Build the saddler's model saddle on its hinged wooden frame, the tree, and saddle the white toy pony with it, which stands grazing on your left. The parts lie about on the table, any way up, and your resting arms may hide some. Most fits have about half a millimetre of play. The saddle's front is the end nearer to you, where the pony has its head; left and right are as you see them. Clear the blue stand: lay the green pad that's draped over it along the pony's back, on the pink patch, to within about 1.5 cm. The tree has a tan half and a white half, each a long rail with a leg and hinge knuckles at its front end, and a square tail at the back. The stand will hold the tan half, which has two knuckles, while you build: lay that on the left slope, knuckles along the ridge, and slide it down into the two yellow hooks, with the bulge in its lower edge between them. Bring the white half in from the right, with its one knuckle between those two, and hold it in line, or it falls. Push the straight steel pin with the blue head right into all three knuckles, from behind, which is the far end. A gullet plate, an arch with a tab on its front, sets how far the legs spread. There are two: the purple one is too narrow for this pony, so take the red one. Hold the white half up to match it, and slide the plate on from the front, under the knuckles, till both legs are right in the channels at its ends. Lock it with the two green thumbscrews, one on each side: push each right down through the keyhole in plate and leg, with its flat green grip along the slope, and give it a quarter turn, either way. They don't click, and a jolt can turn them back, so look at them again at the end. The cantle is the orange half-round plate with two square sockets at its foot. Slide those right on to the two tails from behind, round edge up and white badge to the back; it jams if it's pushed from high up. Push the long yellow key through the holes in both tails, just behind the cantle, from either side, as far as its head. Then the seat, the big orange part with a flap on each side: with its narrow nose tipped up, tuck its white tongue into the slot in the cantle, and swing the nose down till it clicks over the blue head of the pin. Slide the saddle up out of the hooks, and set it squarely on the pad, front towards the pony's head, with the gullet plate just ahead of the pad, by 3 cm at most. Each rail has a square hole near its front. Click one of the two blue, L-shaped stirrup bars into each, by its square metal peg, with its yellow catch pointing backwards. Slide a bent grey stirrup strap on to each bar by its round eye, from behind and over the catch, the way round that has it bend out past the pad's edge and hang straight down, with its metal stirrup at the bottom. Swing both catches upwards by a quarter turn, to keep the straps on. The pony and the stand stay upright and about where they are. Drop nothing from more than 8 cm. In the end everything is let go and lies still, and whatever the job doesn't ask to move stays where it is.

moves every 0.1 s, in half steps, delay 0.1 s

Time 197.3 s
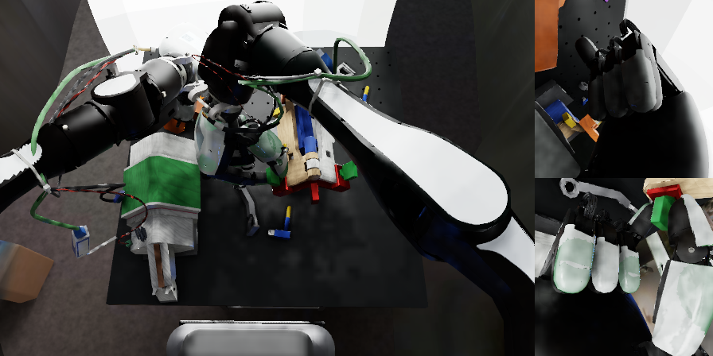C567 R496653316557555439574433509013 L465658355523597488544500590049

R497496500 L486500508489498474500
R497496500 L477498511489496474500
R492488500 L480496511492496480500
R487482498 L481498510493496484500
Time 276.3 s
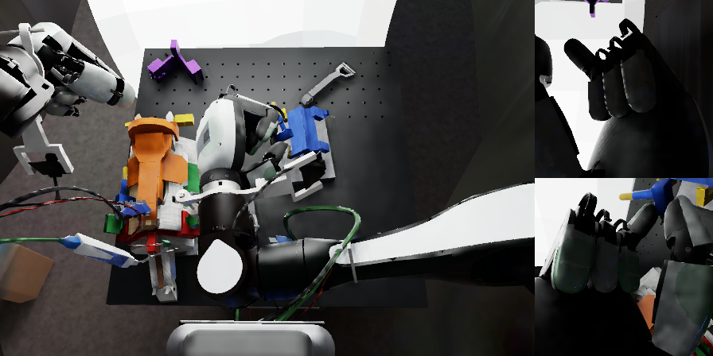C567 R496637327532582547542532415009 L449620337578550537443531576015

R466442591539478451496 L571426576515552533500
R476460573533482454496 L582424563513554531505
R486472558528488454496 L592424553514556529505
R494486539522492459496 L597428537512556527500
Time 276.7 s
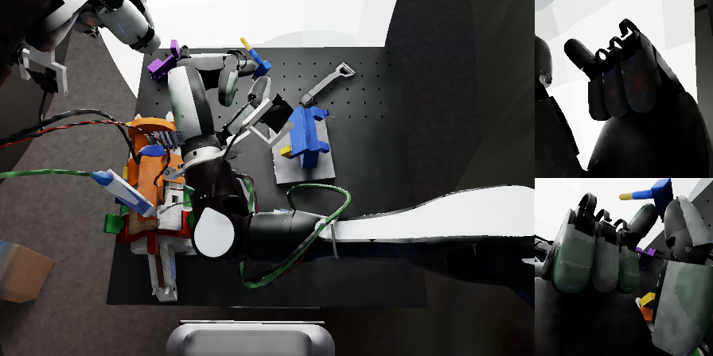C567 R491625344547552571565534432009 L462609349574567510474514596016

R497494531518494466496 L600430526512556527500
R498500521513496473496 L599440513512556527500
R498502516512496478496 L597448506511558526500
R500504508507498487496 L588470499508556528500
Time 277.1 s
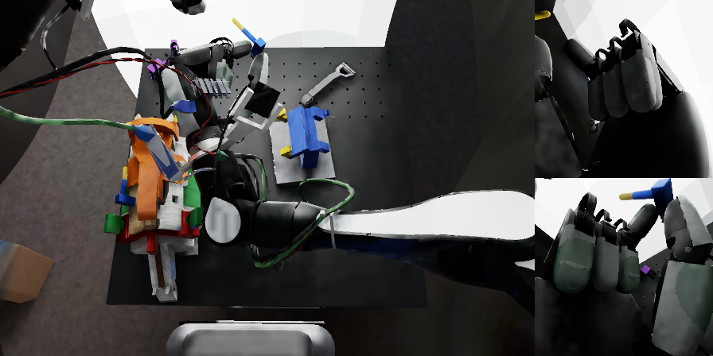C567 R490622350554532578574527438009 L480598353559580486515505599016

R500506503 L578488497508552528500
R497504500 L561514497504546530500
L547534497501540530500
L526552498497532528500
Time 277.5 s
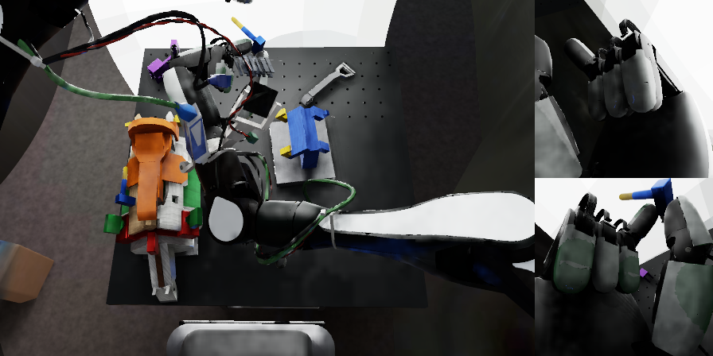C567 R490623351554529579575526439009 L495596352535590473551506586016

L511558497497526525500
L499556499497516523500
L492552500497512520500
L487530501497506514500
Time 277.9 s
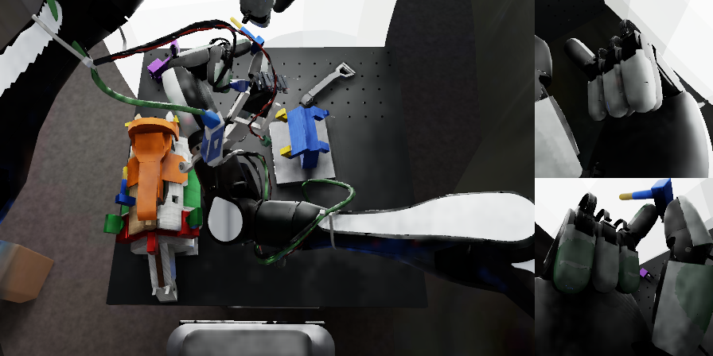C567 R490623350554528579575526439009 L498606352515594468565515575016

L489512500496498507500
L487504501
L486500503
L484500501
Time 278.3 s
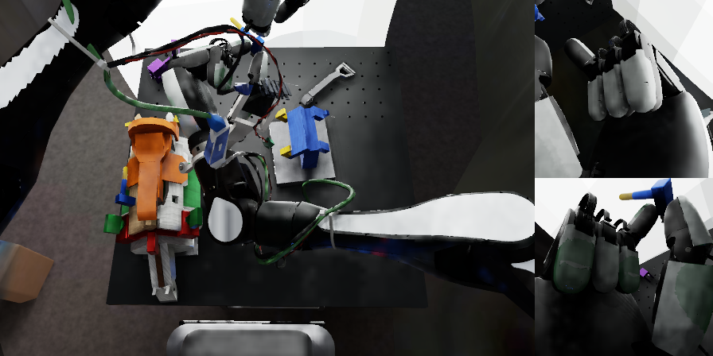C567 R490623350554528579575526439009 L499609352511593466566518573016

L486500500
L486502500
L484502501
L484500501
L484500501
L484500501
L484502501
L484502501
L476512501498496507500
L467522501496492507500
L466526499494490508500
L465528501493490510500
L472520499494494508500
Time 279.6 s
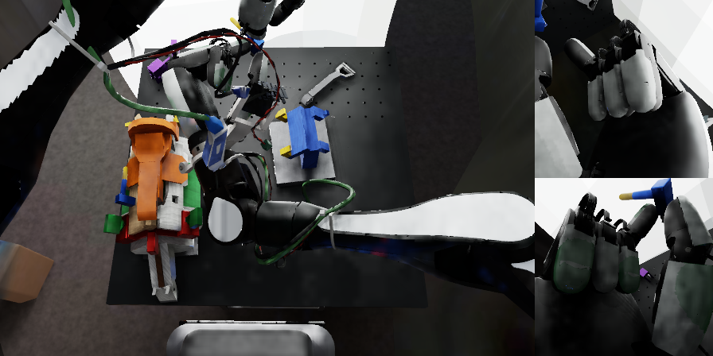C567 R490623350554528579575526439009 L496612352511593465563520575016

L477516500497496506500
L482516498
L480518497
L479520498
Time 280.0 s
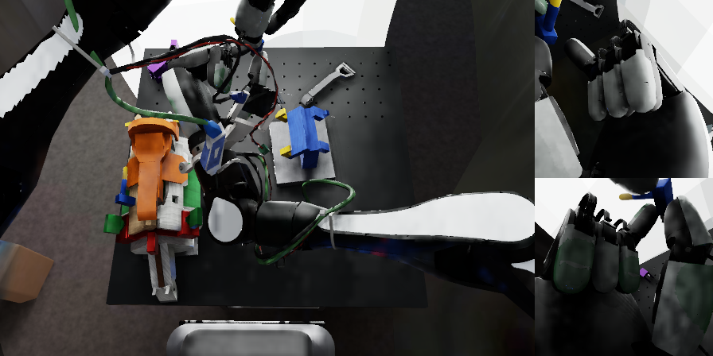C567 R490623350554528579575526439009 L495615352510593464562523575016

L479518498
L477516500
L480510500501498504482
L482506501501498504482
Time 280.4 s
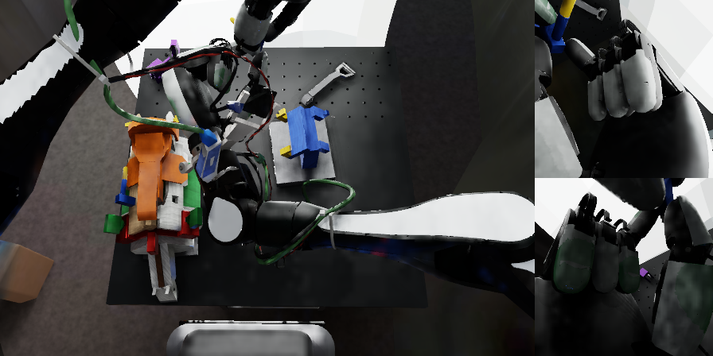C567 R490623350554528579575526439009 L495618351510593464562523575014

L483502500500496503492
L483502500498496504494
L483502502498496504494
L484502501498498504494
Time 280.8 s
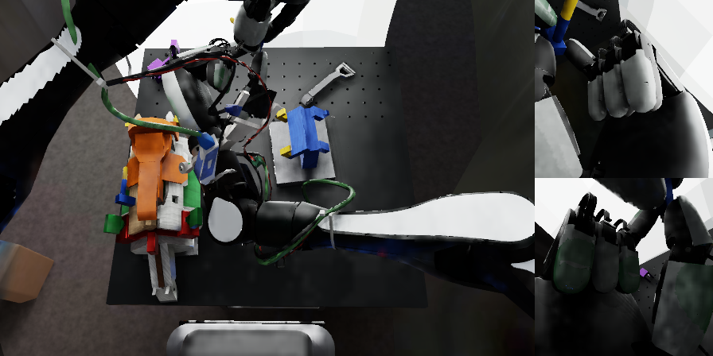C567 R490623350554528579575526439009 L494618351510593464562522575011

L484502501
L484502501
L484502501
L484502501
L486502500
L489502500
L490502498
L492500500
L492500500
L492500500
L492500500
L492500500
L492500500
L493500498
L493500498
L493500498
R500500500500500500520 L492500500
R500500500500500500520 L492500500
R500500500500500500513 L492502500
